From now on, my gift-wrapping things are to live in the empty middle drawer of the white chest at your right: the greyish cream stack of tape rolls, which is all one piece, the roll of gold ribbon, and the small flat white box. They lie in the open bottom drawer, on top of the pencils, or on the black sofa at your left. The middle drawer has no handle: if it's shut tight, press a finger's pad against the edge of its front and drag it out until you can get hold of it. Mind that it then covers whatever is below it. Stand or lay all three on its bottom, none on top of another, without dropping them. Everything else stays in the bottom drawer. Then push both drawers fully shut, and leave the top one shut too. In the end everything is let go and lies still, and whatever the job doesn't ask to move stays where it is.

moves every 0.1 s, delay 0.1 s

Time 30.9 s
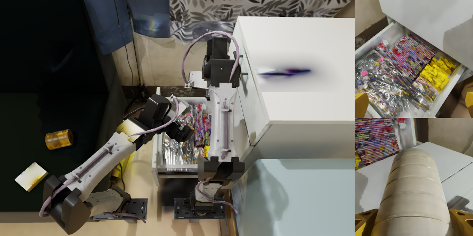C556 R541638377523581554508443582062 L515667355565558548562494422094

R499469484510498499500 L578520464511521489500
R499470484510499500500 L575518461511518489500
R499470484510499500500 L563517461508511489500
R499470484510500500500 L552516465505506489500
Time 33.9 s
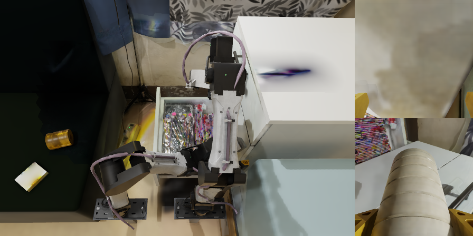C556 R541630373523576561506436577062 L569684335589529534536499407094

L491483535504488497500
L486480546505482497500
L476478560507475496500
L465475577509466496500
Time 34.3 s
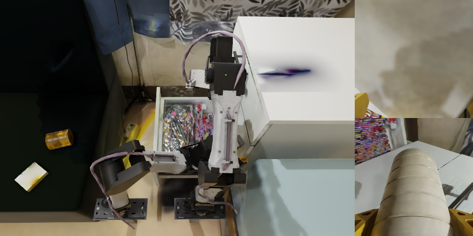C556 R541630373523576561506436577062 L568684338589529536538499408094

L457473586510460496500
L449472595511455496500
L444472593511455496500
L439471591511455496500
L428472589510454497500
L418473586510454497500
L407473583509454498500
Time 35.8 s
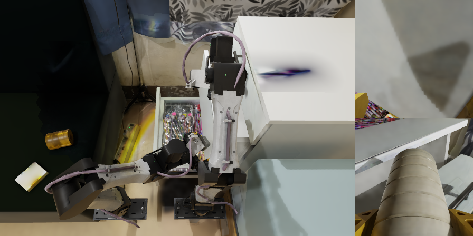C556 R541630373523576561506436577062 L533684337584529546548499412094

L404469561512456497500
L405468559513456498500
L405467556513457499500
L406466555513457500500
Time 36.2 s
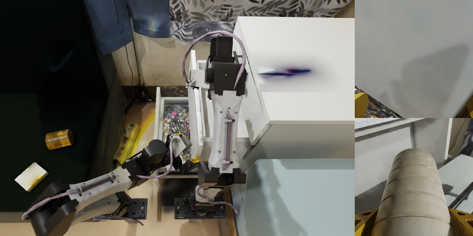C556 R541630373523576561506436577062 L518684336582530548551499414094

L407465553513458501500
L408464552514459503500
L407463550515459505500
L408463549517461508500
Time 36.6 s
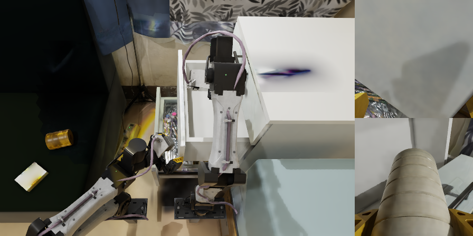C556 R541630373523576561506436577062 L501684335579534550554498416094

L408462548518462511500
L414462546519465514500
L419462545520467516500
L446468531516477512500
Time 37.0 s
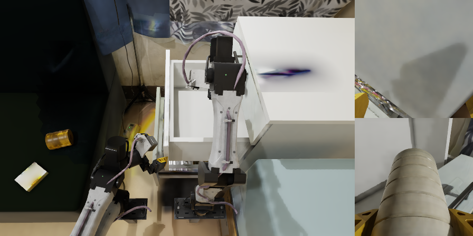C556 R541630373523576561506436577062 L487684335578535552556496417094

L470474518511486508500
L488478505506494504500
L501481492502501500500
L497477484503501499500
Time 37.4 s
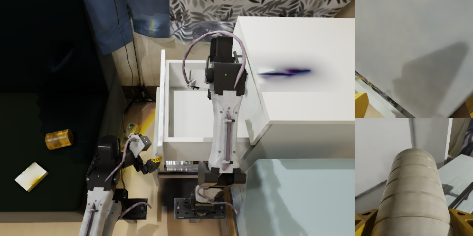C556 R541630373523576561506436577062 L483684335576538553559497419094

L492475476504501499500
L486471477507502499500
L484468480511505499500
L492470488515508500500
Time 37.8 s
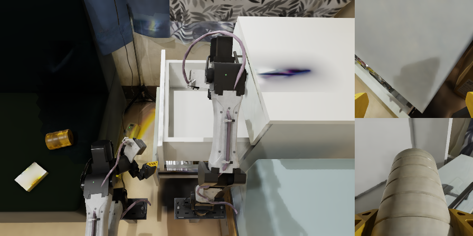C556 R541630373523576561506436577062 L479683328573543554564487424094

L501472497520510501500
L506476498519509502500
L505480497513506500500
L504482498510504499500
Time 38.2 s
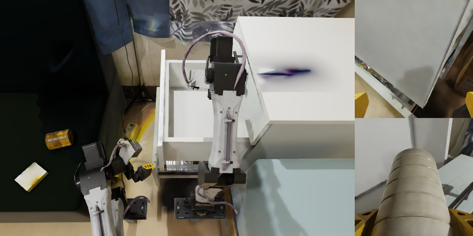C556 R541630373523576561506436577062 L477680326575540553560493421094

L503483498509503499500
L503487498506502499500
L502492498503501499500
L501496499
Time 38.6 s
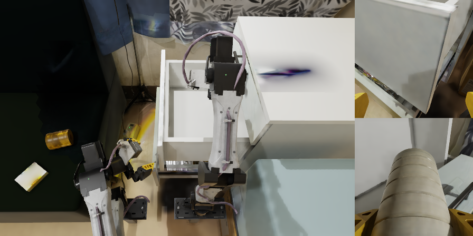C556 R541630373523576561506436577062 L478676326577535554558499418094

hold
hold
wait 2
R498514503494498499500 L491502505495493501500
R496528505489496498500 L483502509492486502500
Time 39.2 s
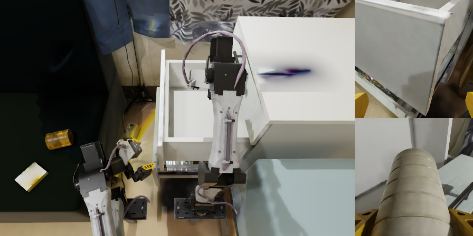C556 R541630373523576561506436577062 L478675326576535554558499419094

R498553511478493494500 L470503515485476502500
R500575516469491491500 L461505517479469502500
R504587523464489488500 L453507517475464500500
R510586524464489485500 L449508514473461498500
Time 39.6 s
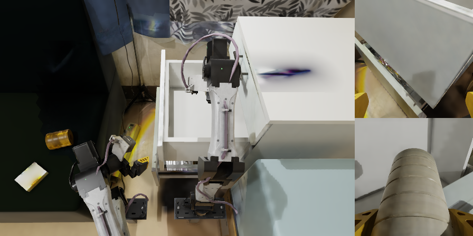C556 R541644377523586546500452588062 L469674330562543566576491435094

R518580526468488486500 L447509511471460495500
R523576526472488488500 L447508509471460493500
R527572525475486493500 L446508506471460491500
R532570522477486497500 L446508504472459490500
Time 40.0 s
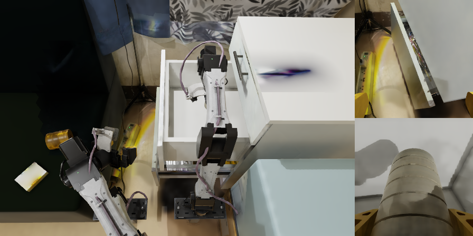C556 R544669387528594521486482597062 L454674333537558572593474474094

R528561513482486500500 L445508501473458489500
R520551508487487502500 L445508498474457489500
R510539500492489502500 L445507495475456489500
R504538495492492502500 L445507493476455489500
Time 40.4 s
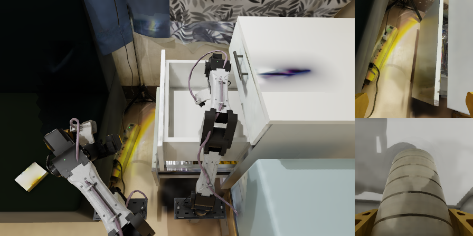C556 R554687394528595510476497597062 L436674335514575565589461525094

R501534493493495501500 L445506491477454490500
R501527493494497501500 L444506490478453490500
R502523493495498501500 L444507488479452491500
R502522493495498501500 L444505487480452492500
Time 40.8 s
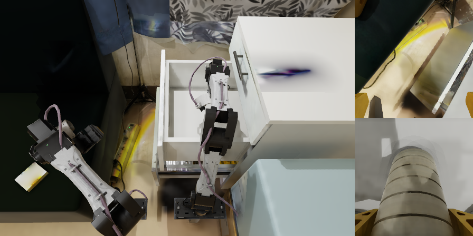C556 R553693394527596509473498596062 L422674335501585552567461563094

R502518492495499501500 L445505485480451494500
R502515492495499501500 L444506484481451495500
R502512493496499501500 L445506482482449497500
R502513493496499500500 L445506481482449499500
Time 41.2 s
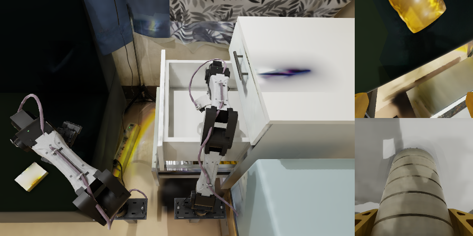C556 R554695394526596509472498596062 L403675333489594532523472593094

R501512493496499500500 L446507480482449501500
R501512492495499500500 L446507479483448503500
R501510493496499500500 L448509477483448505500
R501510493496499500500 L449509476483448507500
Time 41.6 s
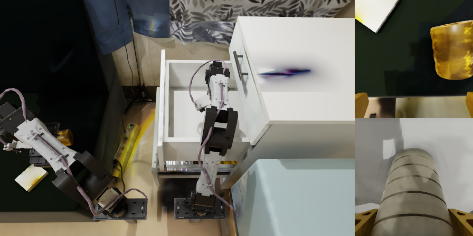C556 R554696394526596509472498596062 L389676330482598512483484597094

R501510493496499500500 L452511475482449509500
R501510493496499500500 L454513475482450511500
R501510493496500500500 L461514475482455512500
R501510493496500500500 L467514476482459512500
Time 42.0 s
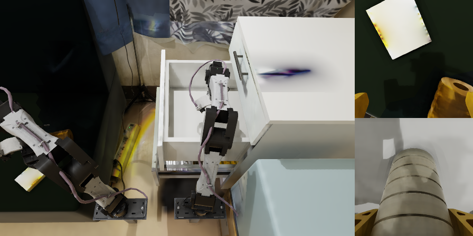C556 R554696394526596509472498596062 L376680326478597488441496580094

R501510493496500500500 L475511479484468511500
R501510493496500500500 L480508483487476510500
R501510493496500500500 L487504486490484508500
R501510493495500500500 L491501489492490507500
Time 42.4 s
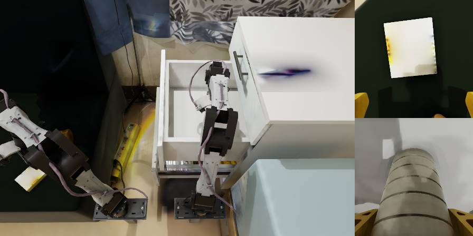C556 R554696394526596510471498596062 L369684322479593471420501560094

R501510493495500501500 L493501490493494505500
R501510494496500500500 L494501491493496504500
R501509495496500500500 L494502492494498503500
R501510494496500501500 L494502493494498503500
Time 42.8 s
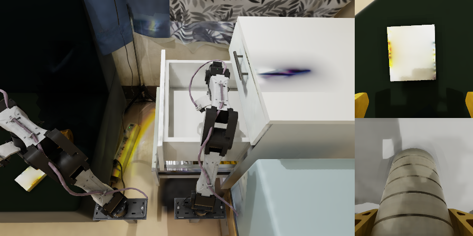C556 R554696394526596510471498596062 L368684321478592468417499556094

R501510494496500500500 L496502494495499502500
R501509494496500500500 L497502496496499501500
R501510494495500501500 L498501497
R501510494495500501500
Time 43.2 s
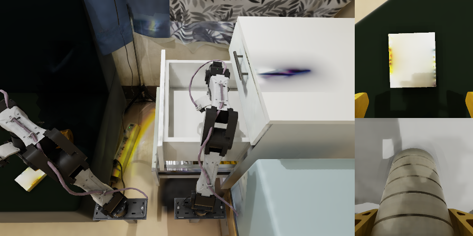C556 R554696394526596510471498596062 L367684320477590464416500555094

R501509495496500500500
R501509495496500500500
R501509495496500500500
R501509495496500500500 L500514492501499500500
R501509495496500500500 L499527484501498500500
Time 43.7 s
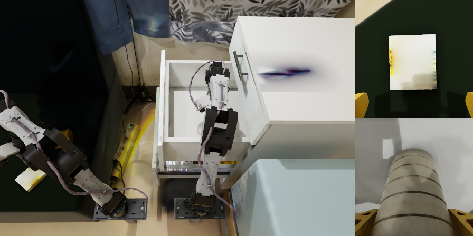C556 R554696394526596510471498596062 L367685319476590463416500554094

R501509495496500500500 L499539479
R501509495496500500500 L499537479
R501509495496500500500 L498529485
R501509495496500500500 L499523488500503499500
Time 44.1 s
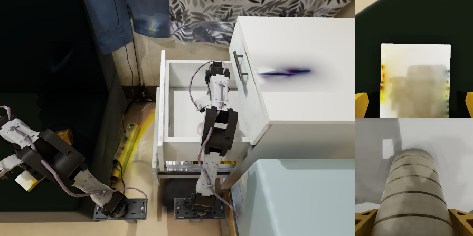C556 R554696394526596510471498596062 L364700313479590462414501550094

R501509495496500500500 L501512493500503499500
R501509495496500500500 L503505496500503499500
R501509495496500500500 L503502499500503500495
R501509495496500500500 L503502499501503500495
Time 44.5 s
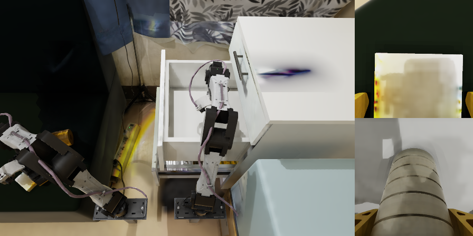C556 R554696394526596510471498596062 L364703311479590462414501551092

R501509495496500500500 L503501499501502500491
R501509495496501500500 L503500499500502499491
R501509495496501500500 L502498500501502500491
R501509495496501500500 L502498500501501500491
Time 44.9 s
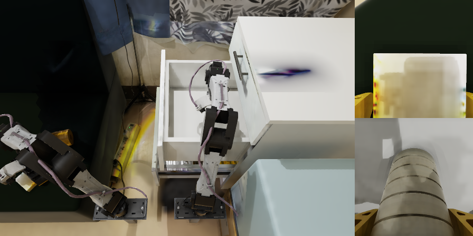C556 R554696394526596510471498596062 L364704311479590462415502552080

R501509495496500500500 L502500500501501501491
R501509496497500500500 L501502501501500501491
R501509495496500500500 L500503501501500500491
R501509495496501500500 L500503501500500499495
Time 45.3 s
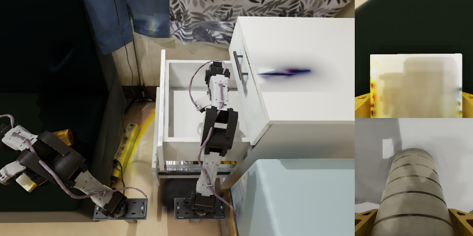C556 R554696394526596510471498596062 L364703311477590462415501553074

R501509495496501500500 L500503501500500499495
R501509495497501500500 L500503501500500499495
R501509495496500500500 L500503501500500499506
R501509495496500500500 L500503501
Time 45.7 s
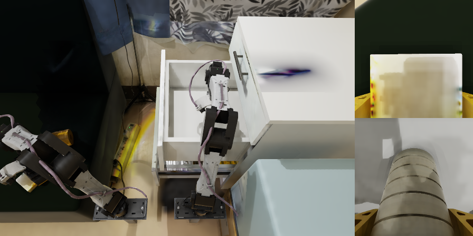C556 R554696394526596510471498596062 L364703311478590462415501553074

R501509495496500500500 L500503501
R501509495496501500500 L500503501
R501509495497501500500 L500503501
R501509496497501500500 L500503501
R501509495496500500500 L500503501
R501509495496500500500 L500502501
R501509495496501500500 L500502501
R501509495496501500500 L500502501
R501509495496501500500 L500502501
R501509495496500500500 L500502501
R501509496496500500500 L500502501
R501509495496500500500 L500502501
R501503498498500500500 L500502501
R500497500500500500500 L500502501
R500497500500500500518 L500502501
R500496500500500500518 L500502500
R500495501500500500510 L502489503
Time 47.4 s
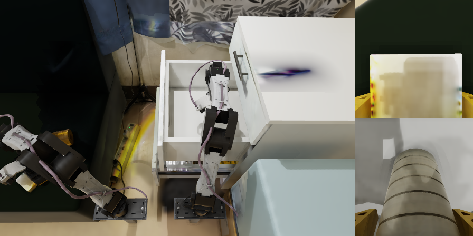C556 R554696393526596509471499596074 L364703311478590462415501553074

R500493503 L503476505
R498479504 L509457512502505504500
R497465505503500500500 L512442519503510510500
R490448503509505500514 L528430527505519514500
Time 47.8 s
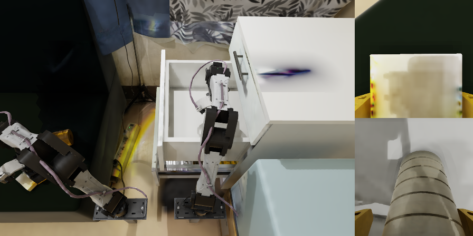C556 R554695391526597504471504596079 L367699312481590462416506555074

R484436501515511500514 L536420531508525519500
R472431485520519504507 L546422532509530519500
R461421474527525508500 L554433528507532516500
R457417459531529513500 L560446526506534513500
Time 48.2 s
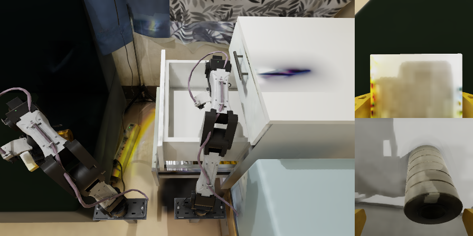C556 R549679385525596508484496599093 L382675327456588483439484578074

R457425449530532518500 L562452525506535513500
R463439444527534522500 L564454524508537512500
R468448444526536525500 L564456523510538511500
R475454445526537526500 L566458522511539510500
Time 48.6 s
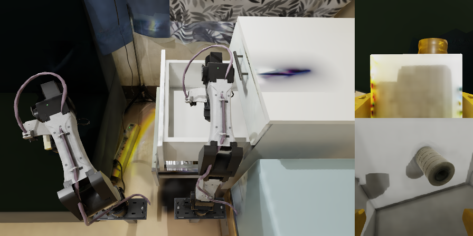C556 R541661369517595526514472595093 L402662338446584509473473592074

R480456446526537527500 L568460522511540508500
R486460448525537528500 L569460522512540507500
R490463449525538528500 L570459522513540505500
R496468450524539527500 L572460521513539504500
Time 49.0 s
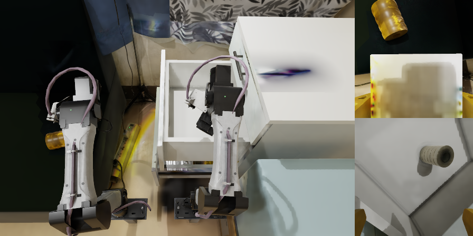C556 R537647349509588547558457569093 L429652349456578544524462590074

R498470452524538527500 L572460520513538503500
R503473455524539526500 L573463520513536502500
R505475457524539525500 L574467520511535502500
R508477461523539523500 L576474520508533504500
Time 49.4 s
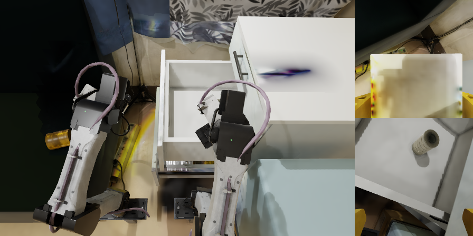C556 R540640333514577563588461528093 L455643358479571567558454567074

R510478463522539521500 L576477519507531504500
R515482470520540519500 L576481519507528505500
R518483474519541517500 L575483518507525506500
R526484483516541515500 L574491518506523508500
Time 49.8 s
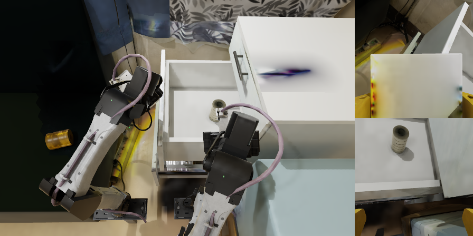C556 R547635323531569566595476480093 L483641366500569572579456542074

R533483490514542514500 L572497519505520509500
R539482502512537512500 L565511520504517512500
R543482512511533510500 L560520521502516515500
R538483513509525507500 L549534521500514518500
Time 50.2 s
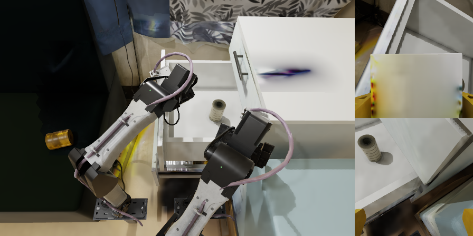C556 R557635322544571556584490446093 L506647373508570571590464526074

R528483510508518504500 L543541522499513518500
R514481503509511499500 L531548521497512518500
R504479499509506496500 L525552522496511518500
R500480497508504495500 L516555521494510516500
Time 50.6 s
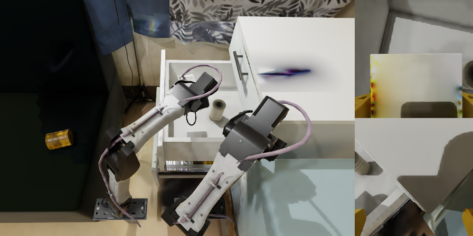C556 R567636326547575548573498432093 L521672381501579561598488514074

R499480497507503495500 L511559521492510513500
R499480497507503495500 L502558520489509508500
R499480497507502495500 L493560520486507504500
R499485498505501496500 L489554516488505502500
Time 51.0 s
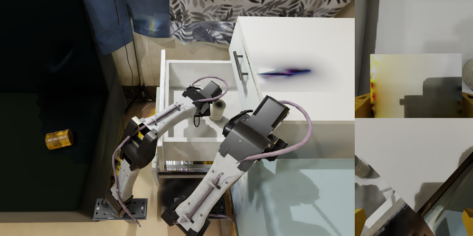C556 R567634326548573548572498431093 L524692387496585552600500507074

R498490499503500497500 L491549510490505500500
R499495499 L496536504494505499500
R500498500 L499526502497504499500
L500516502
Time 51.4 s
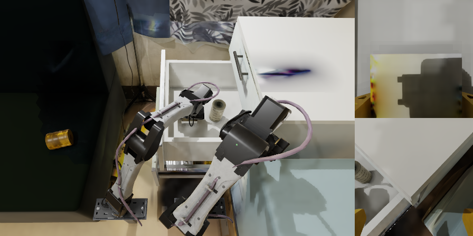C556 R567631326551570550571499430093 L521710391498590543600500504074

L499512502
L498509502
L497509502
L496509501
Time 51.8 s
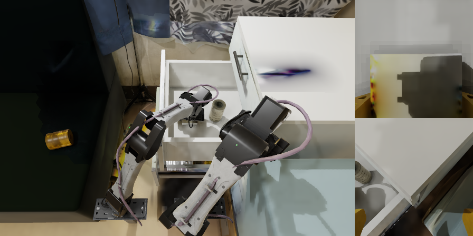C556 R567631326551570550571499430093 L522712392499590543600500503075

L495509499
L495509498
L495509498
L495509498
L495509498
L495509498
L495509498
L497503499
L500497500500500500500
L500497500500500500519
